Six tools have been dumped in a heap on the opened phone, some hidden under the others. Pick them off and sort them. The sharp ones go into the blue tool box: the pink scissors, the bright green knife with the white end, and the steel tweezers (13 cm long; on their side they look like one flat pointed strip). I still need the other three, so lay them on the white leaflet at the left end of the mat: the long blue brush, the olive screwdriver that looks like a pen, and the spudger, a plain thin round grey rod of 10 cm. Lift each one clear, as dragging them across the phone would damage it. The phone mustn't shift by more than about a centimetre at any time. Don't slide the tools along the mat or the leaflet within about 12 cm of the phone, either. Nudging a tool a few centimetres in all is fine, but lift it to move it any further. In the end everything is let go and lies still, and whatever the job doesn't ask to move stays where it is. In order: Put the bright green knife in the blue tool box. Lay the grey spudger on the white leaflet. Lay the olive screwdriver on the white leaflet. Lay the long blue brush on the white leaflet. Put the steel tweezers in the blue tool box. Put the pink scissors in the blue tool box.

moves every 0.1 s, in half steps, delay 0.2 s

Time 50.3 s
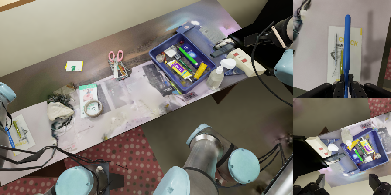C566 R592633359497588548400502491087 L324724309500600500419500442011

L491580492
L496562496
L499542499
L500528500
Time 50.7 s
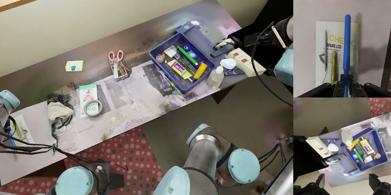C566 R592633359497588548400502491087 L323734307500600500418500443011

L500516500500500500514
L500510500500500500511
L500506500500500500511
L500506500500500500511
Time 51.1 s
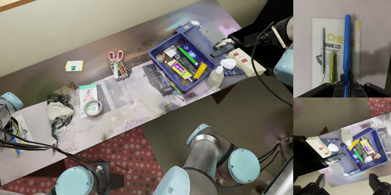C566 R592633359497588548400502491087 L323736307500600500418500443015

L500504500
hold
hold
hold
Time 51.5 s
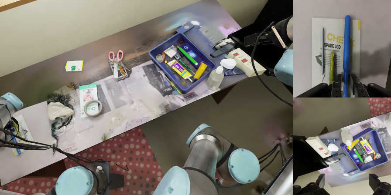C566 R592633359497588548400502491087 L323737307500600500418500443022

L500480500
L500458500
L503418503500498500500
L507382507
L540366531501494501500
L574358553501490501500
L614390581503488503500
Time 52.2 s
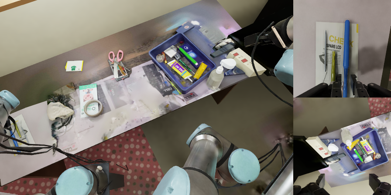C566 R592633359497588548400502491087 L323727308500600500419500442022

L645422600503486503500
L668454614503486503500
L681476621503486503500
L686488624503486503500
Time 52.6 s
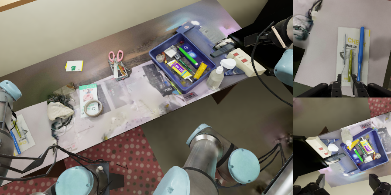C566 R592633359497588548400502491087 L337714318499600501422500438022

L689494627503486503500
L691496628503486503500
L691496628503486503500
L692498630503486503500
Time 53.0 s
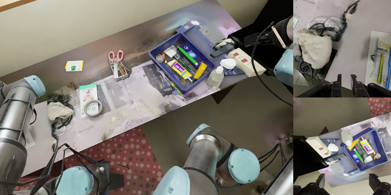C566 R592633359497588548400502491087 L360713333498600502425500433022

L692498630503486503500
L692498630503486503500
L692498630503486503500
L692498630503486503500
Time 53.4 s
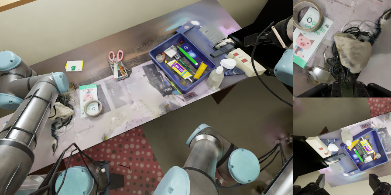C566 R592633359497588548400502491087 L382713349497600503429499429022

L692498630503486503500
L694498631503486503500
L694498631503486503500
L694498631503486503500
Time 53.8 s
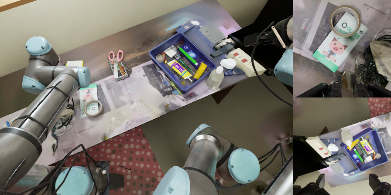C566 R592633359497588548400502491087 L405713365495600503434500425022

L692498630503486503500
L685500626501486501500
L681502621501488501500
L665510612501488501500
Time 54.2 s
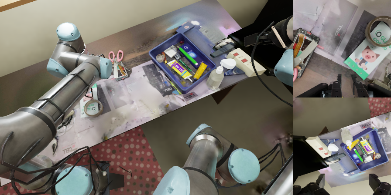C566 R592633359497588548400502491087 L428713381494600504438500421022

L652518602501490501500
L631528586501490501500
L614538575501492501500
L590544560501494501500
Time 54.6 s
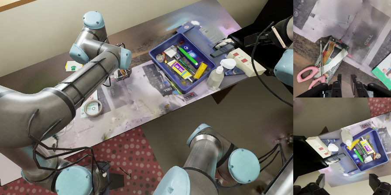C566 R592633359497588548400502491087 L449715395493600504442500418022

L573546549
L550534535
L531524522
L519512513
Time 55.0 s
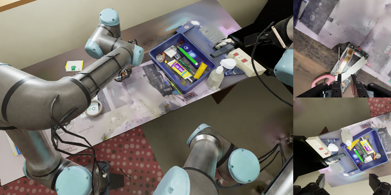C566 R592633359497588548400502491087 L458720401493600505444500417022

L510506507
L506502503
L503500503
hold
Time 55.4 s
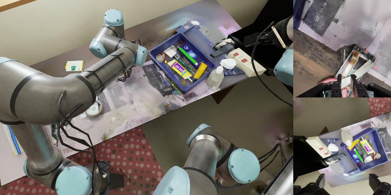C566 R592633359497588548400502491087 L459721402493600505444500417022

hold
L503528503500500500494
L504556501500500497494
L503574503500500497494
L501586499
L499576499
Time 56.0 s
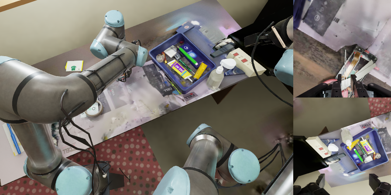C566 R592633359497588548400502491087 L460726403493600505444500417016

L497564500
L497546500
L497532500
L499520499
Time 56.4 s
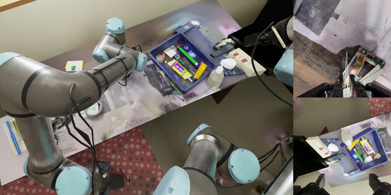C566 R592633359497588548400502491087 L460734403494600505444501417016

L500512500
L500506500500500500483
L500504500500500500484
L500502500500500500483
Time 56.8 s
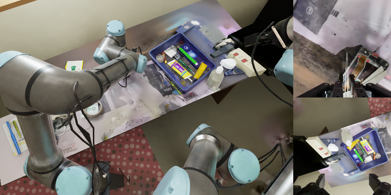C566 R592633359497588548400502491087 L460736403494600505444501417016

hold
L499502499499500501495
L499502499499500501495
L499502499499500501495
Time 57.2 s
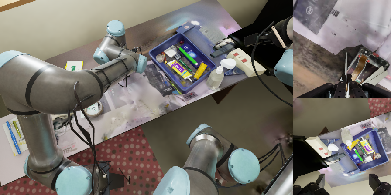C566 R592633359497588548400502491087 L460736403494600505444501417005

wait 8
L499486499
L499472499
L500442497
L500414500
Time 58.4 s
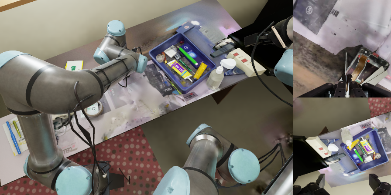C566 R592633359497588548400502491087 L460736403493600504444500417005

L504390504
L507378507
L514382517
L520390525
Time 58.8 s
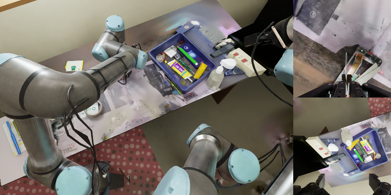C566 R592633359497588548400502491087 L460726403493600504444499417005

L526412531
L529428534
L521450527
L516468518
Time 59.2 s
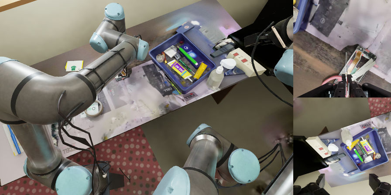C566 R592633359497588548400502491087 L462713406493600504444500417005

L509484511
L506492506
L503494503
L501496501
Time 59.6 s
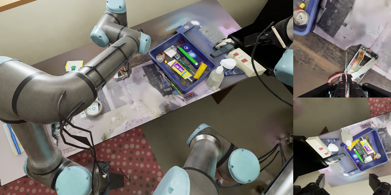C566 R592633359497588548400502491087 L464711408493600504444500417005

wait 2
L533498501499504499494
L562498502499508499494
L610498505497512497494
L649498506497516497494
L684498507496520496494
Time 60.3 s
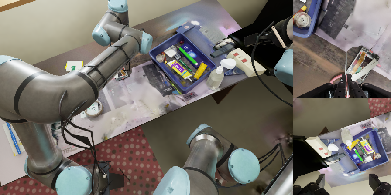C566 R592633359497588548400502491087 L468710408494600504442500418005

L708500505496522496494
L724500506496524496494
L732500506496526496494
L736500505496526496494
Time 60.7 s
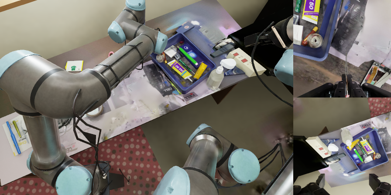C566 R592633359497588548400502491087 L490710409496600503436499423005

L738500503494526494494
L732504503496526493494
L726510504496526493494
L697540502497522494494
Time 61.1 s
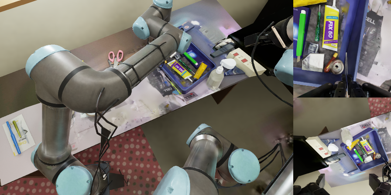C566 R592633359497588548400502491087 L519710410498600501428499431005

L668568503497518497494
L619592502499512499494
L581608501499506499494
L547606501
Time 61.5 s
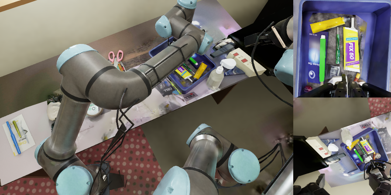C566 R592633359497588548400502491087 L541715411500600500422500437005

L525600500
L514580500
L507566499
L504544499
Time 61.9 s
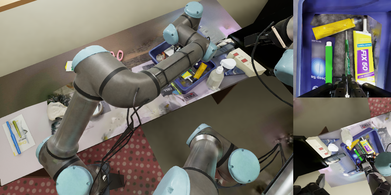C566 R592633359497588548400502491087 L547729411500600500421500438005

L501528499
L501516499500500500514
L500510497500500500511
L500506497500500500511
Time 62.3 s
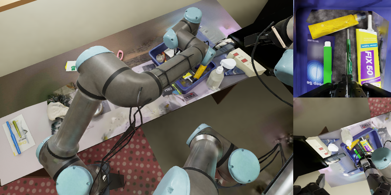C566 R592633359497588548400502491087 L547733411500600500421500438005

L500504497500500500511
hold
hold
hold
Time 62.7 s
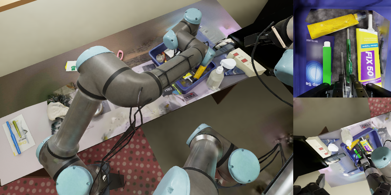C566 R592633359497588548400502491087 L547733411500600500421500438016

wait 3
L501478501
L500458503
L492420500500504500515
L482388499500508500515
L436380491500516500515
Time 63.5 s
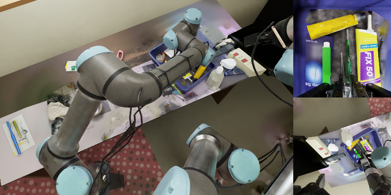C566 R592633359497588548400502491087 L547731411500600500421500438016

L394380485500524500514
L348410477500530500500
L314442472500534500500
L296466468500536500500
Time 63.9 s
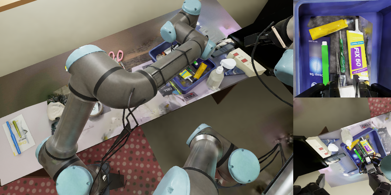C566 R592633359497588548400502491087 L536716409500600500416500446031

L286484467500538500500
L280492464500538500500
L278496464500540500500
L278498464500540500500
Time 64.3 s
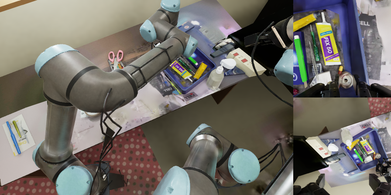C566 R592633359497588548400502491087 L515713406500600500409500458031

L278498464500540500500
L285500465500538500500
L293502465500536500500
L312510469500532500500
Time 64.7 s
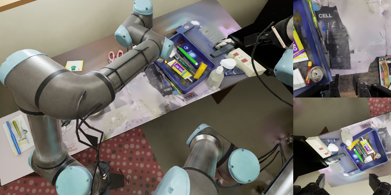C566 R592633359497588548400502491087 L485713401500600500403500475031

L327520471500530500500
L353530476500526500500
L371540480500524500500
L398544484500518500500
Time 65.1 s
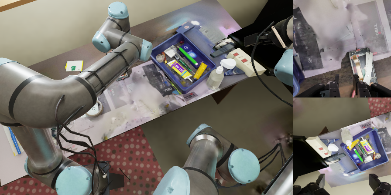C566 R592633359497588548400502491087 L464715398500600500401500488031

L419546488500514500500
L446534492500508500500
L466524495
L480516497
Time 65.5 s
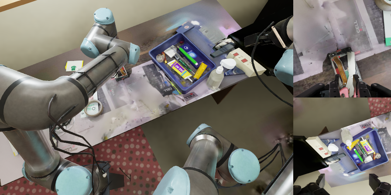C566 R592633359497588548400502491087 L454719396500600500400500494031

L490510499
L494506500
L496504499
hold
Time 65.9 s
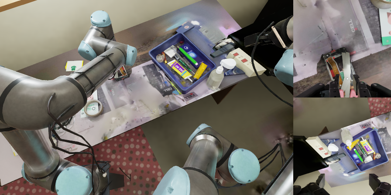C566 R592633359497588548400502491087 L452721396500600500400500494031

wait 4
L500528500
L500556500
L500576500
L500586500
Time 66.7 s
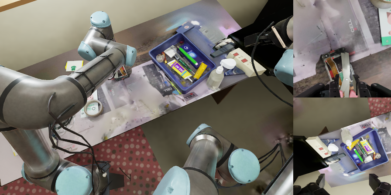C566 R592633359497588548400502491087 L452723396500600500400500495031

L500578500
L500566500
L500546500
L500530500
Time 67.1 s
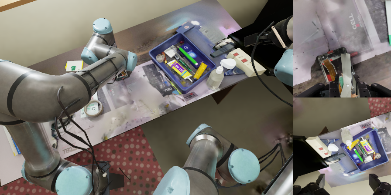C566 R592633359497588548400502491087 L452733396500600500400500495031

L500518500
L500510500
L500506500
hold
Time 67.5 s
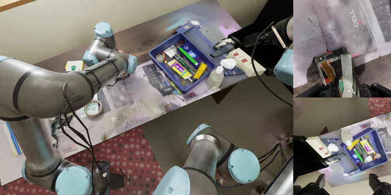C566 R592633359497588548400502491087 L452736396500600500400500495031

hold
hold
hold
hold
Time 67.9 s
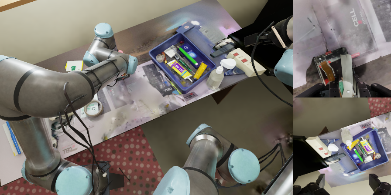C566 R592633359497588548400502491087 L452737396500600500400500495031

L500498500501500499468
L500496500501500499468
L500496500500500500468
L501496501
L501496501500500500479
